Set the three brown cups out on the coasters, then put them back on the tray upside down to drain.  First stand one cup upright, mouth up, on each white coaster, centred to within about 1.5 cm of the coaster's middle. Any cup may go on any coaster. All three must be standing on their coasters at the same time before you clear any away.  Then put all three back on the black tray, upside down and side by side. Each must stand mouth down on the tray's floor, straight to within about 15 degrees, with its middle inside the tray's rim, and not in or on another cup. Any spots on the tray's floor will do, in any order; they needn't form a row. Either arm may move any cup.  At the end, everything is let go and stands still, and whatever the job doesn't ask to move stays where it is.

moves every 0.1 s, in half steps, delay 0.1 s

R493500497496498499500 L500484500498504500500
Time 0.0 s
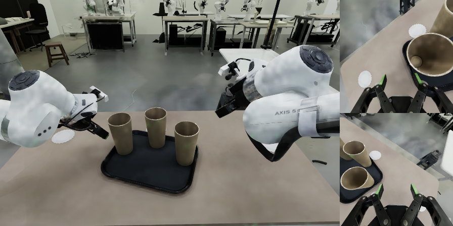C534 R550591395478573564581477554088e601513252 L432618393516585549584514448087e389509267

R487502497492498500500 L500468500496508501500
R476500495487496498491 L502442500492512500493
R470502494484494499491 L502432498490516500493
R473502495485494499494 L502442500490516500494
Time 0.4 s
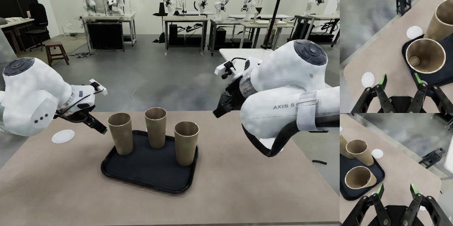C534 R546592394477579557579481558078e601512254 L432607394519588544579513440080e386509264

R468502494481494498492 L511448504486522501492
R459506490475494497492 L522446508484528501492
R447502489471492496485 L532450518480530502484
R451500490473494495491 L531468520480530504492
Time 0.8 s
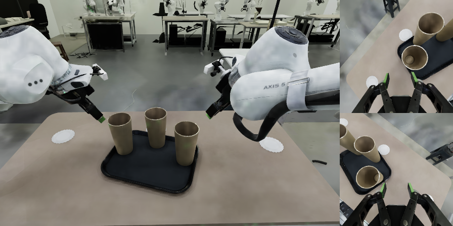C534 R538593391477588542575489565070e600511260 L436596395525592530566507425072e384509267

R453504489473494495485 L540488525480530504485
R453502489475494497492 L540490525483530506493
R471500496484496499493 L524494516491518504494
R479500496487498498492 L519498514492514502492
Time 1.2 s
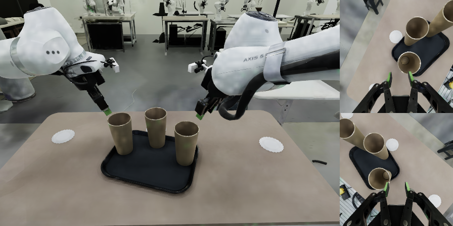C534 R529594389478594526573499569055e597510268 L443594399525596515550500414056e389509278

R478502490487498497492 L518500509492516502492
R472500492485498497492 L524498516491516504494
R477500499487498498500 L520498516493512504500
R492500500494500499500 L509498506496506501500
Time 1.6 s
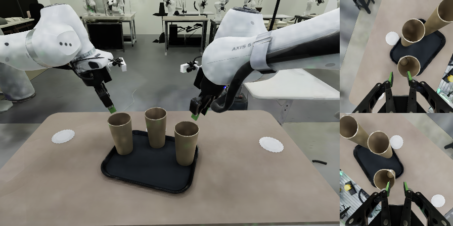C534 R525595388479596517572503570047e594510273 L447595401524597507541496409048e393510284

R491498498496500499500 L505496505496506501494
R489500496496500499500 L509498504496508503494
R485500497494498499500 L514498509495508503500
R485500499494500499500 L512500510495508503500
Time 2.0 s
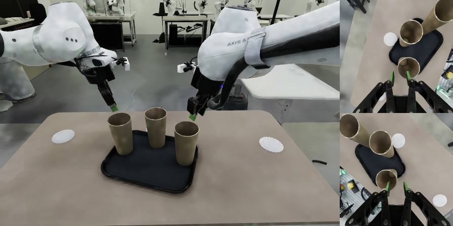C534 R523595387480597513571505570047e593510275 L449594402523597503536494407042e395511288

R487500497491500498500 L510500508495508503500
R491498498 L507498505
hold
hold
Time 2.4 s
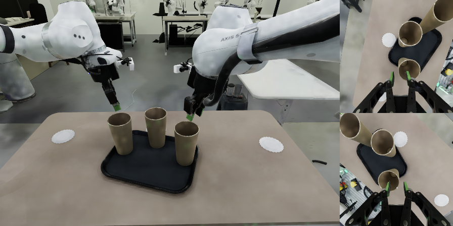C534 R521595387481598510571507570047e592510277 L450595403521598500533493406042e397512291

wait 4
R502508502 L498508500
R502518502 L498516502
R501534506 L499534504
R499546506 L501546506
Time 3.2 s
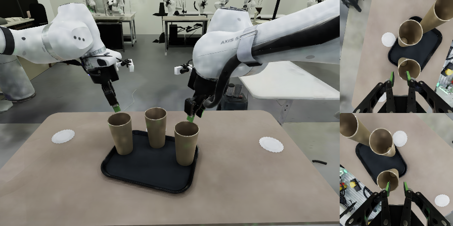C534 R522598387481598510572507569047e591510278 L450598403522598500533492406042e397512291

R497546507 L501548506
R499538504 L501538506
R498524502 L501524504
R498518500 L502518502
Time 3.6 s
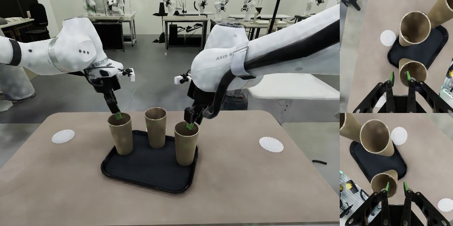C534 R522606387481598510572507569047e590510280 L450606403522598500533492406042e398512293

R496508501500498502460 L502508502502500500460
R496504501500498502460 L503504504502500500460
R498502500500500502460 L500502502500500500462
R498502500500500500468 L500502502500500500472
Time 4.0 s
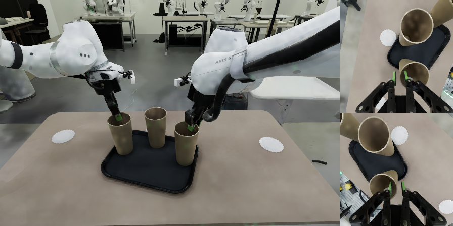C534 R522607387481598510571507570023e590510281 L450607404522598500533493406019e399512293

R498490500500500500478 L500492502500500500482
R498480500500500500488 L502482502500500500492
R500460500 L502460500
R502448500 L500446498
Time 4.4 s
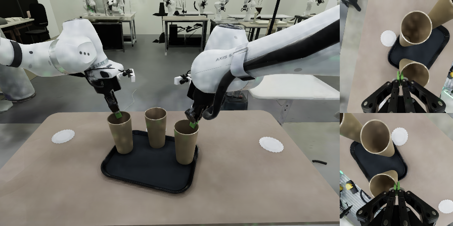C534 R522603387480598510571507570005e591510280 L451603404522597500533493406005e398512293

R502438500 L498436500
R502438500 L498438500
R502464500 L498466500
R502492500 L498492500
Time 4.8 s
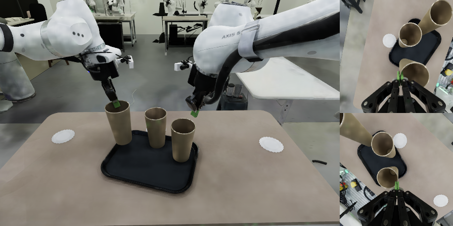C534 R522591387480598510571507570001e592510277 L450591404522597500533493406005e397511291

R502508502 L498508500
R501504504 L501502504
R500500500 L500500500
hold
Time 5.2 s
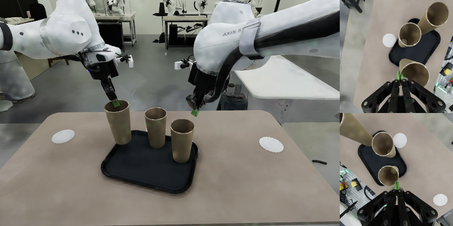C534 R522592387481598510571507570001e592510277 L450592404522598500533493406005e397511291

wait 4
R495504505500500500540
R492508510500500500540
R483522518500500500538
R480532522500500500529
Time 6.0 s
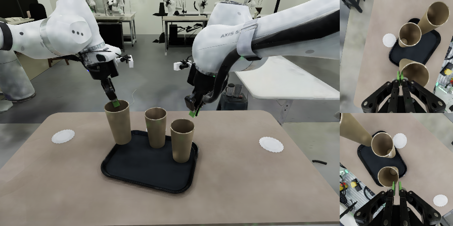C534 R520594389481598510571507570024e591510280 L450592404522598500533493406005e397511291

R485542517500500500519
R492546512500500500509
R498540502
R498534500
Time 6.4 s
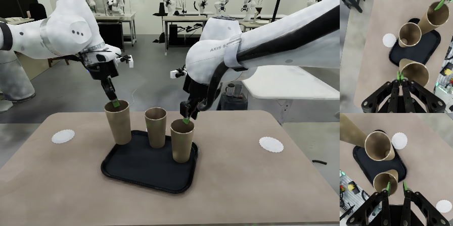C534 R518604391481598509571507570043e588511284 L450592404522598500533493406005e397511291

R498520500
R498514500
R498506500500500502460
R498504500500500502460
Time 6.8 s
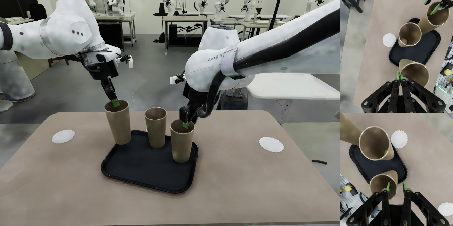C534 R518607391481598510571507570039e588511285 L450592404522598500533493406005e397511291

R498502500500500502462
R500502500500500500472
R500490500500500500482
R500480500500500500492
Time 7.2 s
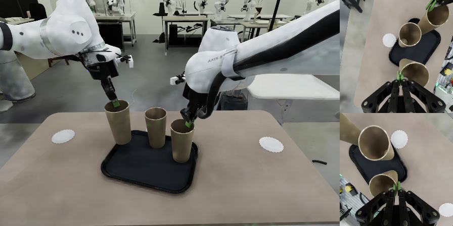C534 R518607391481598510571507570007e588511285 L450592404522598500533493406005e397511291

R500458500
R502444500
R502436500
R504438499
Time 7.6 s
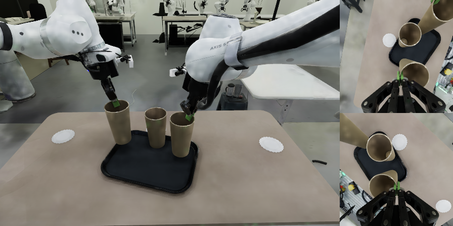C534 R518597391481598510571507570005e589511283 L450592404522598500533493406005e397511291

R502466500
R502490500
R502506500
hold
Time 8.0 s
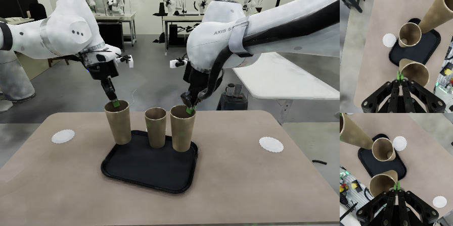C534 R518592391481598510571507570005e590510282 L450592404522598500533493406005e397511291

hold
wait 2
R511500502 L501500504
R521500504500498500496 L502500508500498500496
R544502507 L502502518500494500496
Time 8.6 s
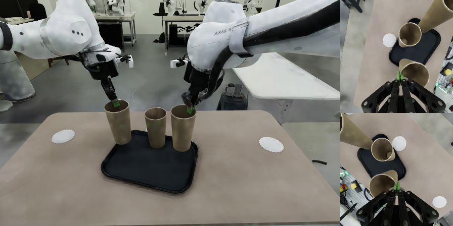C534 R520592392481598510571507570005e590510281 L450592404522598500534493406005e397512292

R557502509500496502496 L501502526500492500496
R563502509 L503504534500492500496
R561502510500496502496 L506502538498490498496
R559502510500494500496 L508502539498488498496
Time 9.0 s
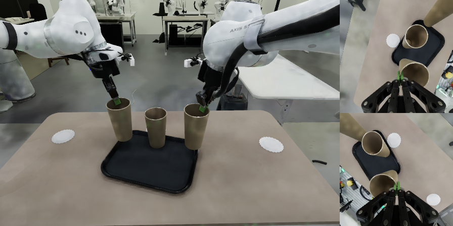C534 R533593395481598510570506572005e593510279 L450593410522598502541493409005e399513295

R561502510 L508502539500488500496
R563502509498496500496 L510500537500488500496
R561502508 L512502538500488500496
R559502508498496502496 L514504538498486500496
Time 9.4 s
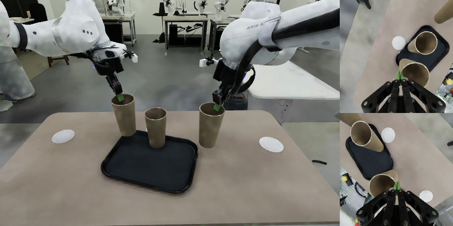C534 R547593397481598509568506573005e595510278 L452593418521598504549493413005e402515301

R559502508 L515504536498486498496
R561502510500496502496 L519502533500488498496
R561502510 L521502532500486500496
R561502510498496500496 L525502532500486500496
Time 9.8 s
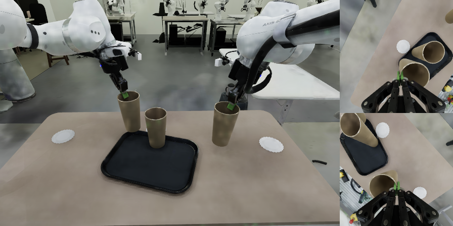C534 R561594400480598509566506575005e597510278 L455594425521597506558492419005e406518306

R561502510498494500496 L529502531500486500496
R560500512 L530502527500486500496
R560502512500496502496 L533502524500488500496
R560502512 L535504519500488500496
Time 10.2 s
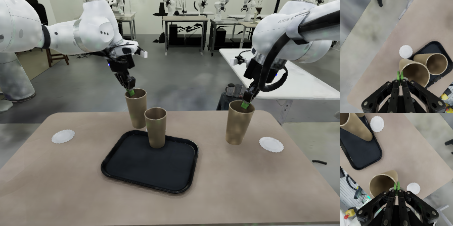C534 R574594402480598508563506577005e598510279 L462594430521597509566492425005e409522311

R560502514498496500496 L534504517498488500496
R558502515 L535504513500488502496
R558504515498496500496 L537502513500488502496
R562502512500494502496 L537508511500490500496
